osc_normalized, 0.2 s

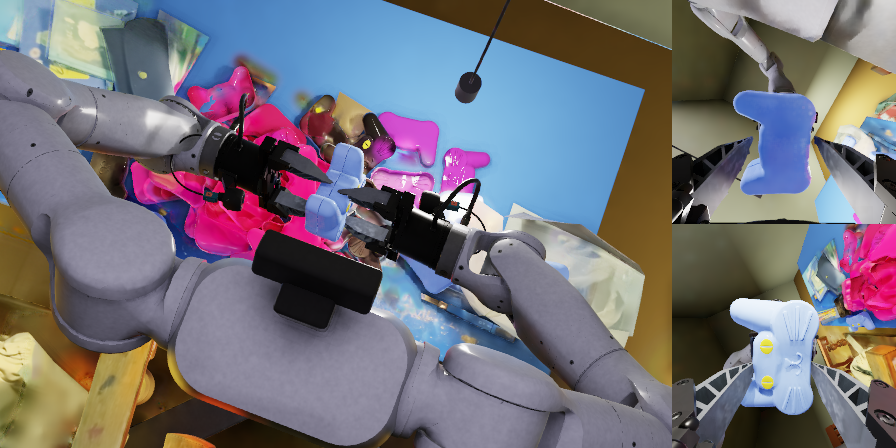R 210 26 388, 4 99 -10, -41 -8 -91, 57. L 219 57 383, -3 -99 12, -42 -10 -90, 75. Camera -10 -45 1699, 15 5 -99, 35 -94 0

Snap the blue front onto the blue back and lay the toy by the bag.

[-0.002, 0.004, 0.001, 0.000, 0.000, 0.000, 0.60, 0.003, -0.006, 0.004, -0.008, 0.001, 0.003, -0.88]
